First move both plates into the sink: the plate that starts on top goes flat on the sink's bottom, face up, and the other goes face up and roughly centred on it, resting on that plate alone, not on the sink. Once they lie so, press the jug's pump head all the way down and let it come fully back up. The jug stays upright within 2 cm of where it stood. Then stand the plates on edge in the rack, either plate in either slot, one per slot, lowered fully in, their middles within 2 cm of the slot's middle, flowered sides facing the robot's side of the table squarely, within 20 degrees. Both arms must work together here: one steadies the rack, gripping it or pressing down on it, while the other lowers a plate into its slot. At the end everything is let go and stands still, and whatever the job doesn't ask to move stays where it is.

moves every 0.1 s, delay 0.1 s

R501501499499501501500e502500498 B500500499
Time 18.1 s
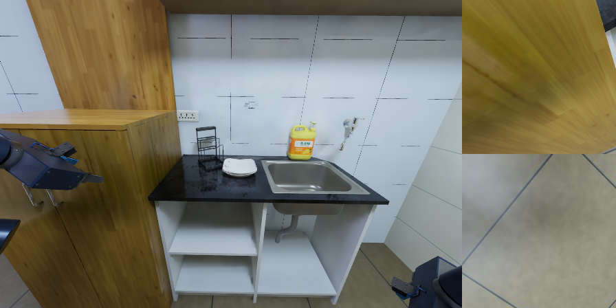C521 R610633308501596527575481563092e656606276 L400555349498559580587541472092e363562300 E500521

R504506493496504502500e506501492
R507509488494507504500e512500484
R509511483492510506500e518499476
R511512479491514508500e522497469
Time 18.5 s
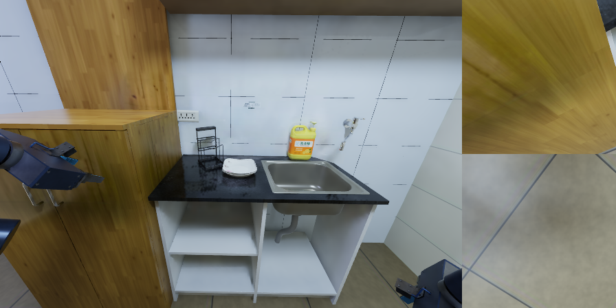C521 R611634306498597524580487558092e659605272 L400555349498559580587541472092e363562300 E500521

R513511476489517509500e525495462
R516509474488521511500e527489455
R516505474489523512500e527484450
R517500474489526512500e526476446
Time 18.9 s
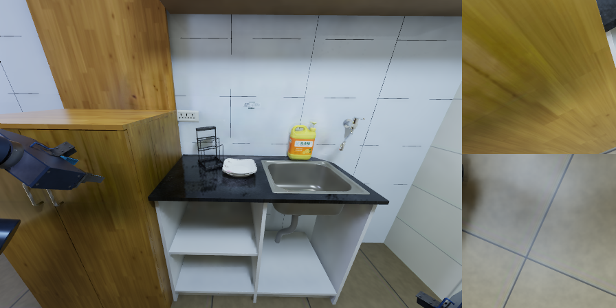C521 R617637297487598512593508535092e670602255 L400555349498559580587541472092e363562300 E500521

R517493477489529512500e523468444
R518485481491531511500e520459443
R518477487493532511500e514451444
R519470494495531510500e508443447
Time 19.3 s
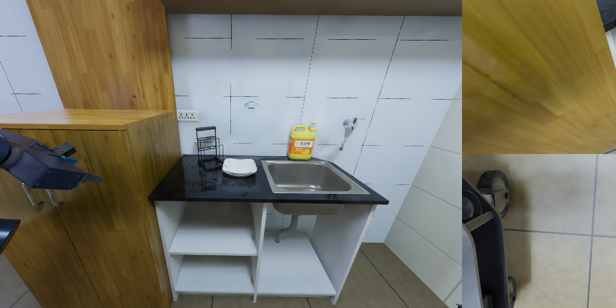C521 R623632289473596509596527491092e678587232 L400555349498559580587541472092e363562300 E500521

R517463502497531508500e501436454
R515456510499532507500e494429460
R511449518502530506500e487426467
R506446524504526505500e480427477
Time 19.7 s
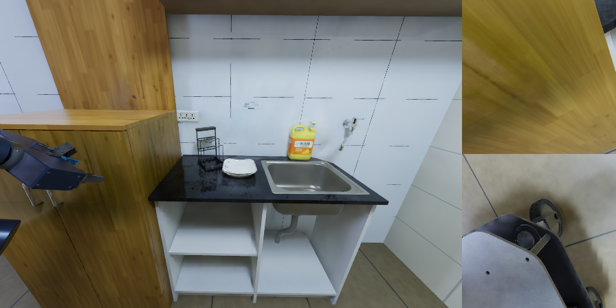C521 R630615292468592523577539450092e678561213 L401555349498559580587541472092e363562300 E500521

R500443530505524505500e472425486
R492443535506521504500e467428495
R483444539507518503500e463433504
R473447542507515503500e459438511
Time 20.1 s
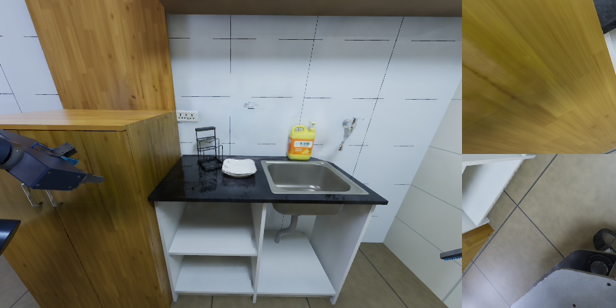C521 R626582305472586542554550433092e665523207 L398548347498559580587541472092e361555297 E500521

R465453541507511504500e457446516
R459460540506509504500e457454519
R454466538505507504500e457460522
R452474534505504504500e459468522
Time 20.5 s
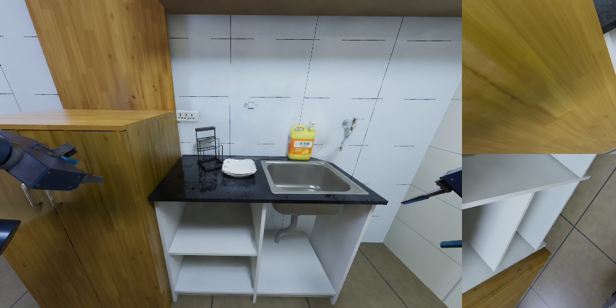C521 R609562322475579556540561431092e649501213 L398548347498559580587541472092e361555297 E500521

R454481528504503504500e464476520
R458487523502502504500e469482519
R465492518502501503500e474487516
R473495512501501503500e481492512
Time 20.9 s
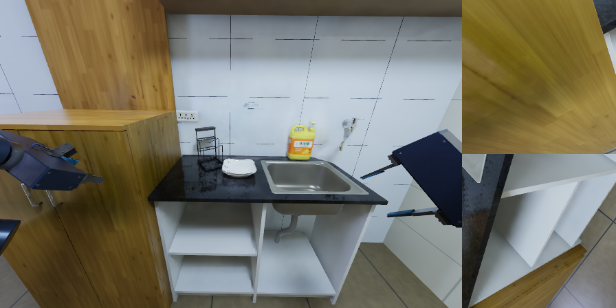C521 R590554333472574561534567434092e635490221 L398548347498559580587541472092e361555297 E500521

R485498507e488497508
R496500504e495500504
R500501502
hold
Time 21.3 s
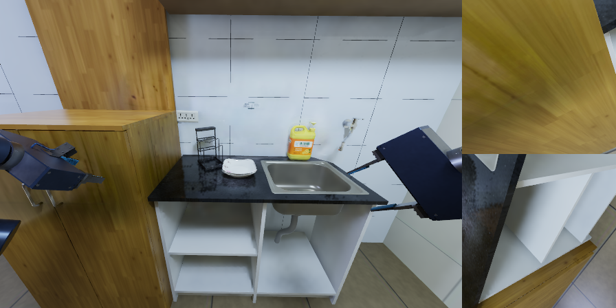C521 R586560337471573562533568435092e632495224 L401555349498559580587541472092e363563300 E500521

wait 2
L502499501e500499500
L507495505502499498500e501497500
L514490510505498496500e502495500
L521486515507498494500e503492500
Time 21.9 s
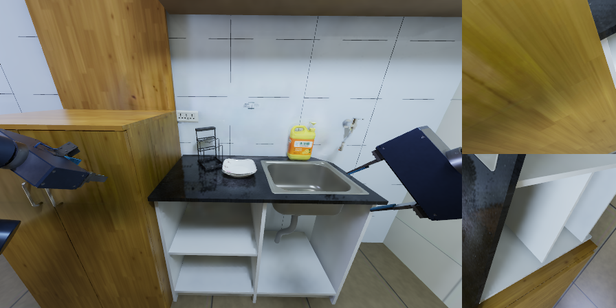C521 R586560337471573562532568434092e632495224 L403554350499558582588539474092e363562300 E500521

L528483519509498493500e504490500
L534481521511498492500e505488501
L539478523513499491500e506486501
L545477524513501490500e507485500
